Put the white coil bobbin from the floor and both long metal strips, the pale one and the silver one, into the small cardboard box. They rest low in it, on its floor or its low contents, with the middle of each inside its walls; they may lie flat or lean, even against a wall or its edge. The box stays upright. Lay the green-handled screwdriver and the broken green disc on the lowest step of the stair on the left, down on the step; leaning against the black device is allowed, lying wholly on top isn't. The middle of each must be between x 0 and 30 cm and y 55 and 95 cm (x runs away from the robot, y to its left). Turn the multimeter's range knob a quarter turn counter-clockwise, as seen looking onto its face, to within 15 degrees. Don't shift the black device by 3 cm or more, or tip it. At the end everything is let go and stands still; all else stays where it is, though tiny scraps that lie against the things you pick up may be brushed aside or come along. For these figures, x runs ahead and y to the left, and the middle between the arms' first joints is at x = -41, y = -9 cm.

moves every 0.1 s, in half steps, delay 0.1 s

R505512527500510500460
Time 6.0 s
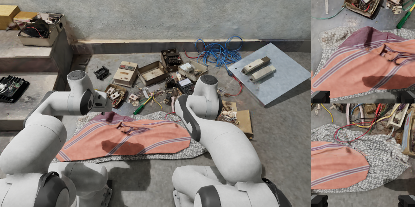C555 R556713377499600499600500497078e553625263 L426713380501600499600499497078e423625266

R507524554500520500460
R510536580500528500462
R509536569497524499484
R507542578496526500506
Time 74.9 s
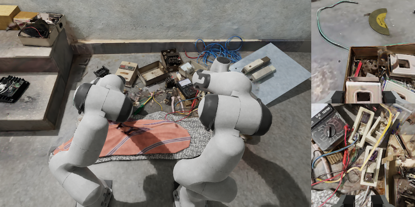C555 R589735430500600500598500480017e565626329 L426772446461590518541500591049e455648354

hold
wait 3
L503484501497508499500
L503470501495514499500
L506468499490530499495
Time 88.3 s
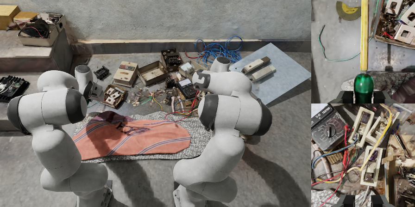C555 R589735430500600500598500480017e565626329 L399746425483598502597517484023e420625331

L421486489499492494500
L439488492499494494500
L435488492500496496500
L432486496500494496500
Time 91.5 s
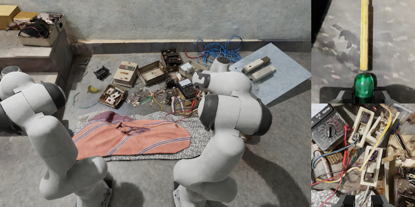C555 R589735430500600500598500480017e565626329 L317741412482598497596518520023e399634339

L491520517499504494500
L494522517499504494500
L494522517500504493500
L492518518501504495500
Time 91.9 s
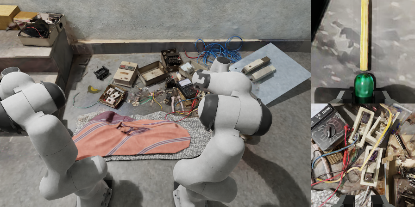C555 R589735430500600500598500480017e565626329 L316743412483598496596518521023e398635341

L492512518501506495500
L493508520501506495500
L493504520502506496500
L495504519502504496500
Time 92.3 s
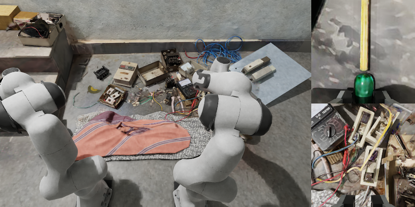C555 R589735430500600500598500480017e565626329 L316744412483598496596517521023e397636342

L495504519501504495500
L496506516501504495500
L497506511
L499504505
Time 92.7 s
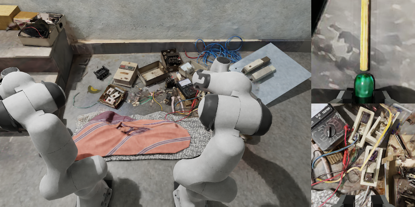C555 R589735430500600500598500480017e565626329 L315745414484599498597516520023e397637343

hold
hold
hold
L503502498
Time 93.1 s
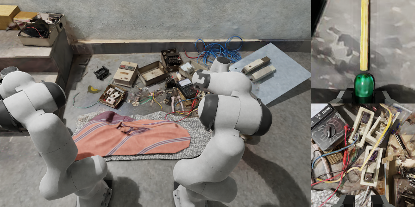C555 R589735430500600500598500480017e565626329 L315745414485599497597515519023e397637343

L503502498
L503502498498500501519
L503502498498500501519
L503502498498500501514
hold
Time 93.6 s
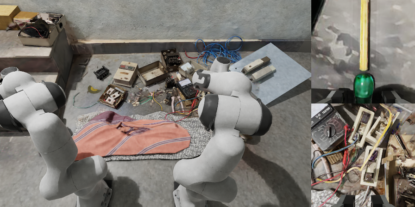C555 R589735430500600500598500480017e565626329 L315745414486599497597515519043e397638344

hold
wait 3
L502476499
L502454499
L523440514502488499521
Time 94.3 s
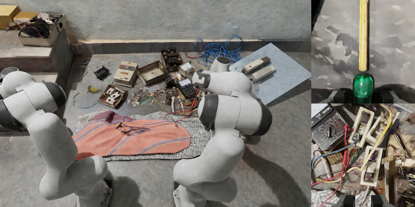C555 R589735430500600500598500480017e565626329 L315745414486599497597515519039e397638344

L542430528503476498521
L544440527503474498510
L556460536502476499500
L562478542502478499500
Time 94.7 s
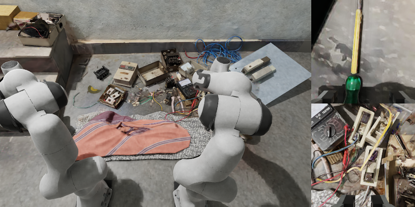C555 R589735430500600500598500480017e565626329 L320738419487599497596513526059e399636342

L570488547502478499500
L557490538500482500500
L558494542502482499500
L558496547502482499500
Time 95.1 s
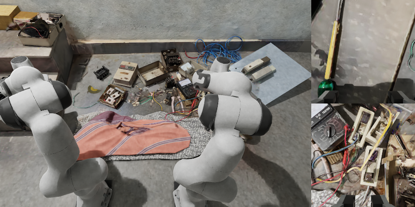C555 R589735430500600500598500480017e565626329 L330737426488599497593512534058e403635344

L564498553502480499500
L554500547502484499500
L557504550502482499500
L559506553501480497500
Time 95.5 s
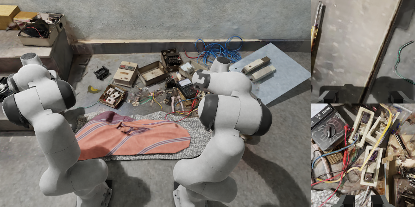C555 R589735430500600500598500480017e565626329 L339738433489599496591512540058e406636346

L565506559502478496500
L554504552502480496500
L556504555503480498500
L559506556502478496500
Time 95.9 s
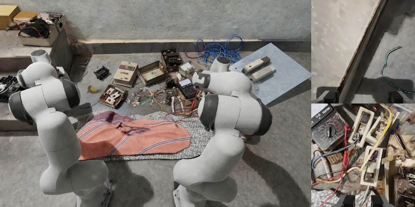C555 R589735430500600500598500480017e565626329 L349739440490599496588511547058e408637349

L567506562502476496500
L555504553502480496500
L557504557503480498500
L558504559502478496500
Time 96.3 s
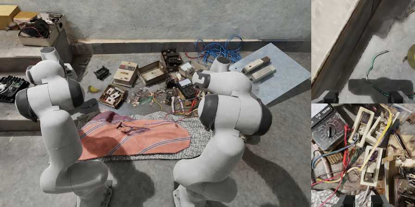C555 R589735430500600500598500480017e565626329 L358740448491600496584509554058e411640352

L566506563504476495500
L555504553502478496500
L556510555502478496500
L557514557502476496500
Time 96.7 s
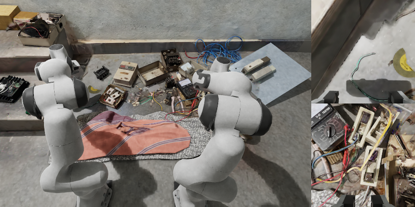C555 R589735430500600500598500480017e565626329 L368742455493600496579508561058e414643356

L563518563504474495500
L551516554502478496500
L550528552502476496500
L548540553502474496500
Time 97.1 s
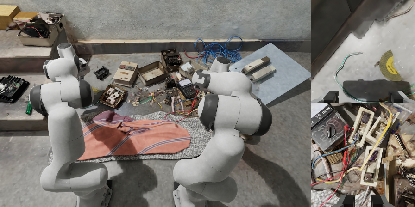C555 R589735430500600500598500480017e565626329 L376745461495600497574506567058e416646359

L550550556504470495500
L540542548505476497500
L533554543505476497500
L525564539505474497500
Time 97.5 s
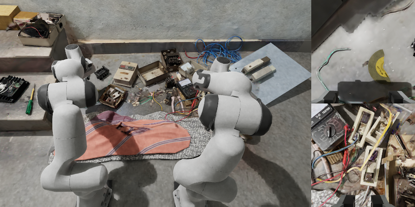C555 R589735430500600500598500480017e565626329 L384753467497600496566505575058e418653365

L524576540507472496500
L515564537508476498500
L511568533509476499500
L504566530511478498500
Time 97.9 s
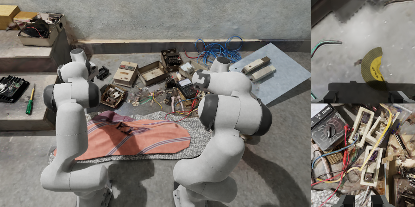C555 R589735430500600500598500480017e565626329 L388763470499600495558505582058e419659369

L502562527511478498500
L500550523509482499500
L499542522509484499500
L497532523509486499500
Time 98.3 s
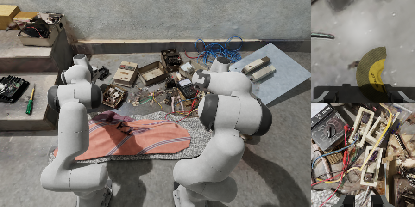C555 R589735430500600500598500480017e565626329 L389773471499600496552504585058e419665372

L497526523511486498500
L496520521511488498500
L498516520509490499500
L497514518508490498500
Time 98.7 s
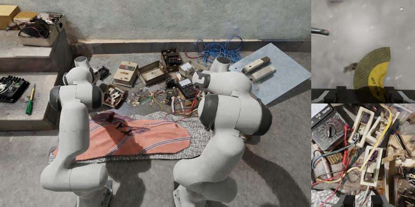C555 R589735430500600500598500480017e565626329 L389779471500600496548504587058e419668374

L497512518508490498500
L495512519508492498500
L495512519509492499500
L495508519509492499500
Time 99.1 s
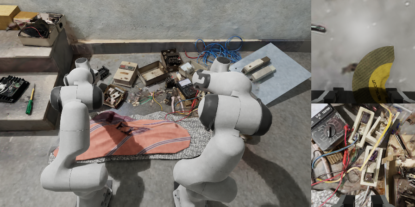C555 R589735430500600500598500480017e565626329 L389781471500600496547504588058e419670374

L495502519509492499500
L495498519509494499500
L497494518508494498500
L497494518508494498500
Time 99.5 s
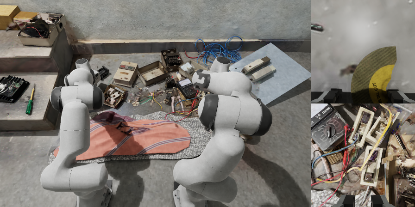C555 R589735430500600500598500480017e565626329 L389783471500600496547504588058e419671375

L498494515508494498500
L496498509506496499500
L498500504
hold
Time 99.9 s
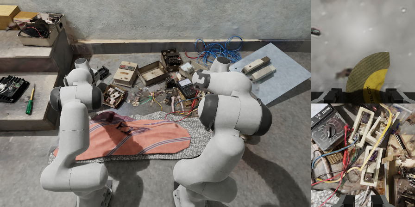C555 R589735430500600500598500480017e565626329 L388782473500600500544500590058e418671375

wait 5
L500504500498506501500
L498510501498512501500
L498512501497512502500
L497512502498512501500
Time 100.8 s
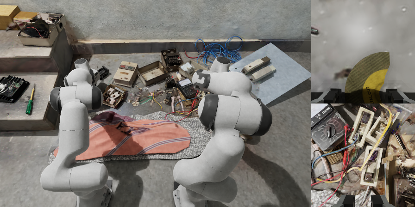C555 R589735430500600500598500480017e565626329 L389782473501600500545500589058e418672375

L495510503498510501500
L495508503499510503500
L493506504499508503500
L493506504499508503500
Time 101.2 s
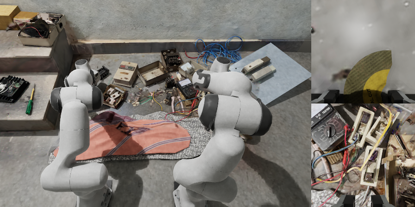C555 R589735430500600500598500480017e565626329 L389784473501600500546500589058e418673375

L495504503498508501500
L495504503498508501500
L495504503498508501500
L495504503498508501500
L495504503498508501500
L495504503498508501500
L495504503498508501500
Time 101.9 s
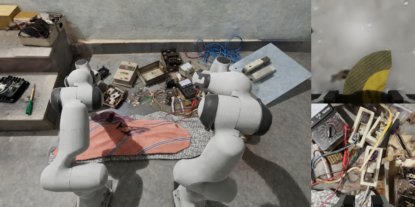C555 R589735430500600500598500480017e565626329 L389784474501600500547500588058e418673375

L494504501
L494504501
L495504499
L496504498
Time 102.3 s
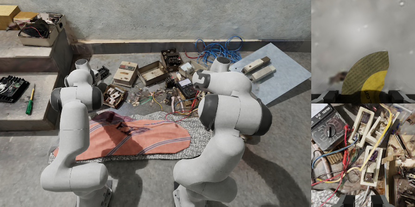C555 R589735430500600500598500480017e565626329 L389784474501600500549500587059e417673375

L496504498
L496504498
L496504498
L498504497
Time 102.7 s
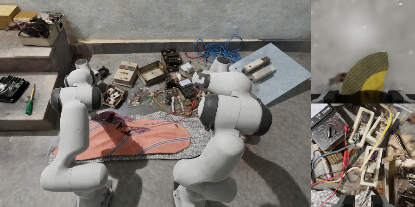C555 R589735430500600500598500480017e565626329 L389784474501600500550500587059e417674375

L498502497
hold
L499502498498498501495
L499502498498498501495
L498502497498498501495
L500496493498498501495
L503496493498498501495
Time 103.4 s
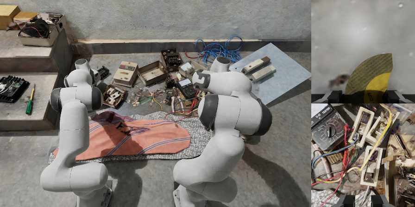C555 R589735430500600500598500480017e565626329 L388784474500600499550500586051e417674376

L502496492498498501495
L502496492498498501495
L502496492498498501495
L502496492498498501495
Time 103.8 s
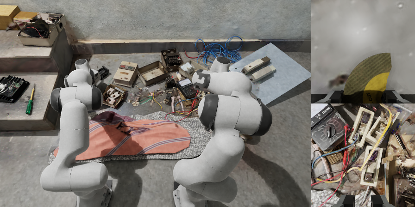C555 R589735430500600500598500480017e565626329 L388784474500600500550500586046e417674376

L502496492498498501508
L502496492
L502496492
L502496492
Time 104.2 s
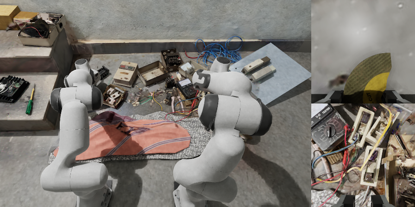C555 R589735430500600500598500480017e565626329 L388784474500600500550500586046e417674376

L502496492
L502496492
L502496492
L502496492
L498466489498500501500
L495434487498502501500
L485390479498510501500
L478350471499516498500
L463330461499522498500
L472366461498516497500
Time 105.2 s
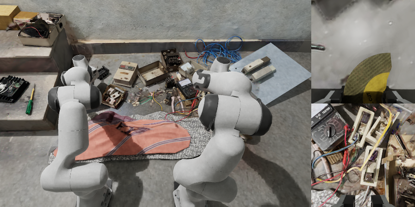C555 R589735430500600500598500480017e565626329 L385773475499600500554501584046e416668373

L466374455498518497500
L451386450498522497500
L432386448498528497500
L421400449498526497500
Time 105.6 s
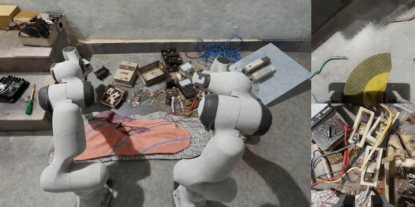C555 R589735430500600500598500480017e565626329 L377756471499600499562501579046e413658367

L419416453498524497500
L423432457499522498500
L451454469499516498500
L451464473501514497500
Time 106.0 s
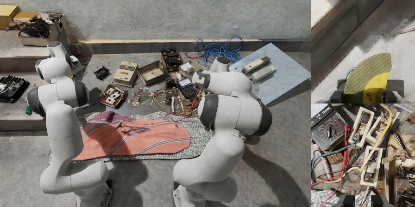C555 R589735430500600500598500480017e565626329 L362745466499600499570501572046e408653363

L446470476501516497500
L432468475500516496500
L445470482498512497500
L440472485501512497500
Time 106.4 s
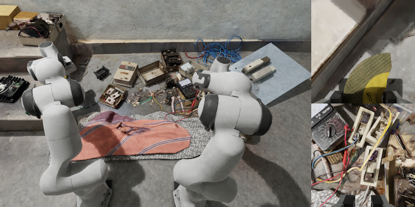C555 R589735430500600500598500480017e565626329 L352743462499600499574501567046e405652362

L436478489501514497500
L425482491501516497500
L441486495501512497500
L438494497501514497500
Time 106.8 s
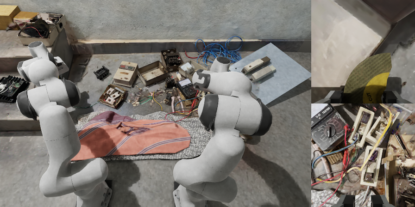C555 R589735430500600500598500480017e565626329 L341741459499600499577501564046e400653361

L442498500501516497500
L444500503501516497500
L455500506501514497500
L463502508501510497500
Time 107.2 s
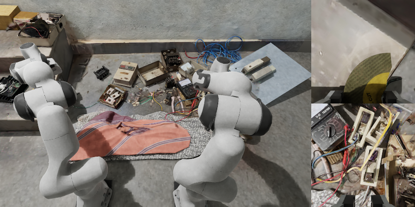C555 R589735430500600500598500480017e565626329 L332741457499600499580502560046e396656361

L472504512502508496500
L479504512502506496500
L484502512502506496500
L488498512502504496500
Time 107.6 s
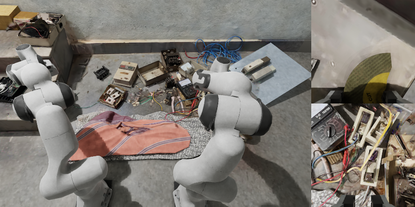C555 R589735430500600500598500480017e565626329 L325744456498600498582503557046e393660362

L494500513502504496500
L497500514502504496500
L500504512501504495500
L500504512501504495500
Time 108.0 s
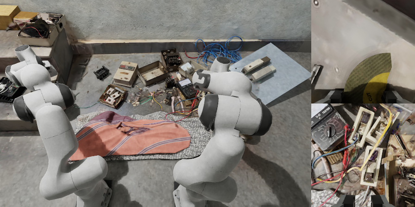C555 R589735430500600500598500480017e565626329 L323746456498600498582503557046e391662363

L503498512502504496500
L504496511504504495500
L504496511504504495500
L504496511504502495500
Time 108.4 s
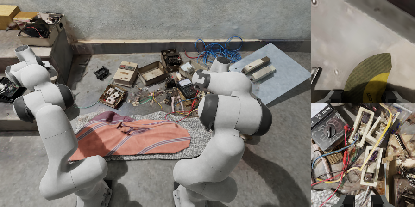C555 R589735430500600500598500480017e565626329 L323746457498600498582503556046e391663363

L504496511
L506496510
L506496510
L507496508
L506496506
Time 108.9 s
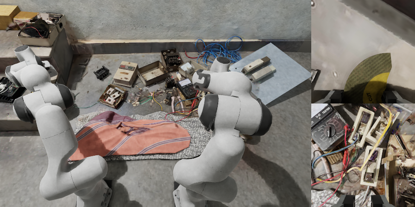C555 R589735430500600500598500480017e565626329 L322746457499600498583502556046e390663363

L504496502
L502494499
L501496497
hold
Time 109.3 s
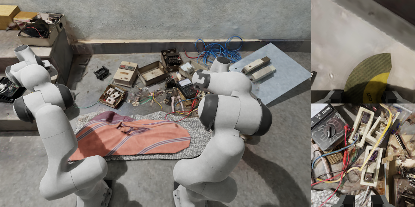C555 R589735430500600500598500480017e565626329 L323746458500600500583500556046e390664363

hold
hold
L502498499498500501514
L502498499498500501511
L502498499500500500507
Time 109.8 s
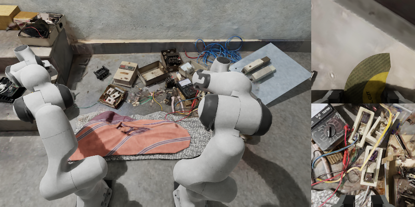C555 R589735430500600500598500480017e565626329 L323746458500600499583500556054e390664363

hold
hold
hold
hold
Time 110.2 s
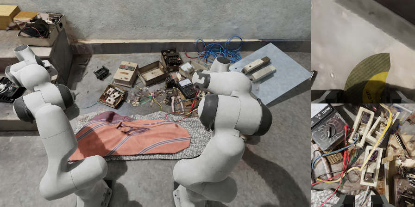C555 R589735430500600500598500480017e565626329 L323746458501600499583500556055e390664363

L500472500500504500500
L502448499500508500500
L514414492500522500500
L528392484498532501500
L555394467498540501500
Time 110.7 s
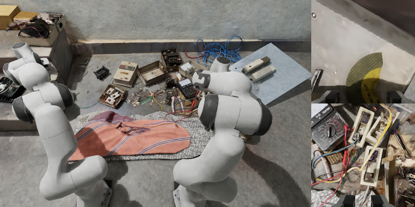C555 R589735430500600500598500480017e565626329 L324739458501600500586499551055e391661362

L581404452498542504500
L589430442497538502500
L587450439495534503500
L573466443495528503500
